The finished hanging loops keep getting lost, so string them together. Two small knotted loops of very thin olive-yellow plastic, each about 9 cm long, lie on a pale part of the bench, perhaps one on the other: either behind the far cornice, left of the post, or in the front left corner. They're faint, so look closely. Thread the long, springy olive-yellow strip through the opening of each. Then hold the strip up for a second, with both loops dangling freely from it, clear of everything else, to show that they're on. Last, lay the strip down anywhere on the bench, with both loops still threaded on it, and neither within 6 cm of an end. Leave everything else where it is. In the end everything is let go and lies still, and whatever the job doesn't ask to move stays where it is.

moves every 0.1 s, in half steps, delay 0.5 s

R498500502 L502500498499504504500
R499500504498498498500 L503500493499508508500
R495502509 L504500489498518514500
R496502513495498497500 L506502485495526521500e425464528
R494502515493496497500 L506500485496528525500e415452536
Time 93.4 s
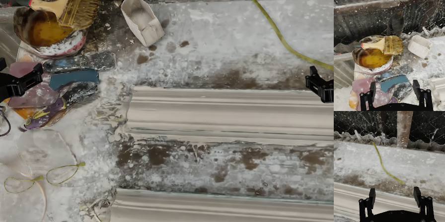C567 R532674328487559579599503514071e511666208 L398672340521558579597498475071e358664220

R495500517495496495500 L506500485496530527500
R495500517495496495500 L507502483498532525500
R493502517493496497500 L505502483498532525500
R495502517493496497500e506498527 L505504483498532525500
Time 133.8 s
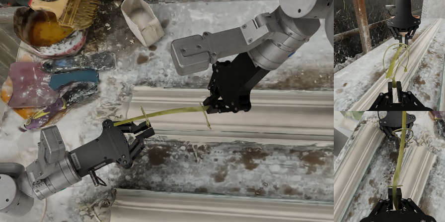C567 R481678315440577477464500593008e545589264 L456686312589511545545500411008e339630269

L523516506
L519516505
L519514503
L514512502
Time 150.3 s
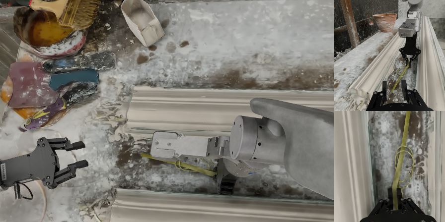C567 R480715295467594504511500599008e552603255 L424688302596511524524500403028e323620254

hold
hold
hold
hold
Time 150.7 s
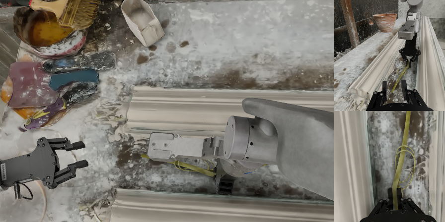C567 R480716295469595503510500599008e551603256 L424688302596511524524500403028e323620254

hold
hold
R502500500500500500514
hold
R500500500500500500496
R500500502500500500492
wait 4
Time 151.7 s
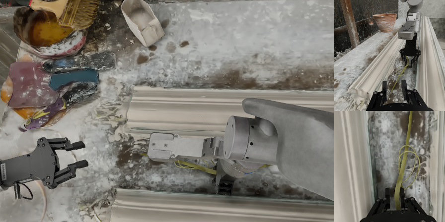C567 R480716295469595503510500599016e551603256 L424688302596511524524500403028e323620254

R500500500500500500508
R500500502500500500508
R500500502500500500505
hold
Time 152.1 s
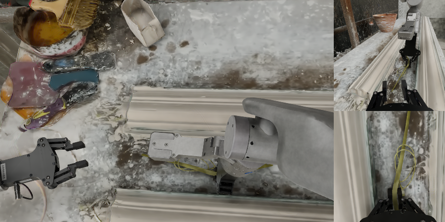C567 R480716295469595503511500599009e551603256 L424688302596511524524500403028e323620254

hold
hold
R500498502502500500505
R500496500500500500505
R500484500
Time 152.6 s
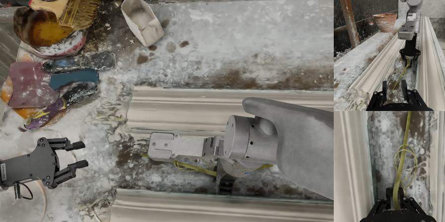C567 R480716295469595503510501599015e551603257 L424688302596511524524500403028e323620254

R500472498500500498500
R494452499501500492500
R490436500500500486500
R482420503499498480500
R480414503498498476500
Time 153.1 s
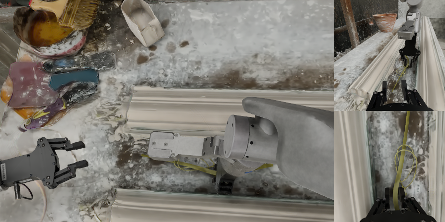C567 R480716296469595503510500599019e551602257 L424688302596511524524500403028e323620254

R477414506500496474500e469466537
R479418505500496474500e462464541
R480438501499498482500
R486456502500498490500
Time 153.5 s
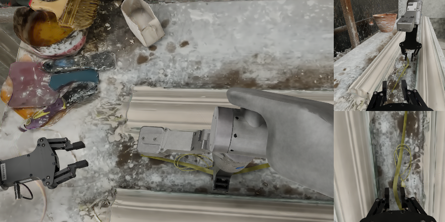C567 R480706295478598502512501599019e551598257 L424688302596511524524500403028e323620254

R492480499
R496492499e491484506
R499498496e494486503
hold
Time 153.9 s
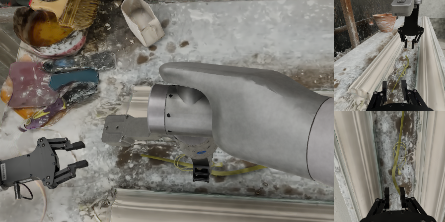C567 R477690296497600500512500599019e545591264 L424688302596511524524500403028e323620254

hold
hold
hold
hold
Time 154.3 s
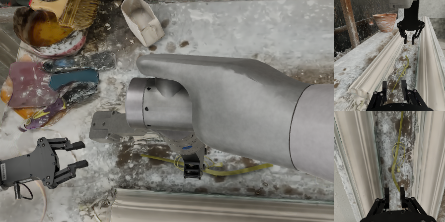C567 R476686296500600500511500599019e542588266 L424688302596511524524500403028e323620254

hold
hold
hold
hold
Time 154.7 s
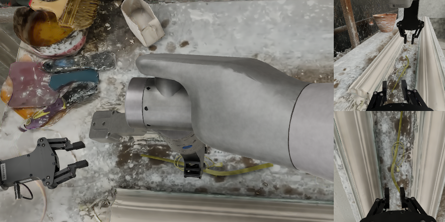C567 R476686296500600501511499599019e542587266 L424688302596511524524500403028e323620254

hold
hold
hold
hold
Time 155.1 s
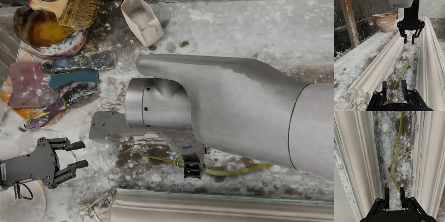C567 R476686296500600500511500599019e542587266 L424688302596511524524500403028e323620254

hold
hold
hold
hold
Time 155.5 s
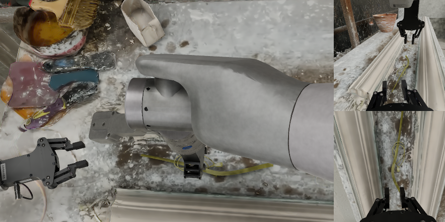C567 R476686296500600500511500599019e542587266 L424688302596511524524500403028e323620254

done
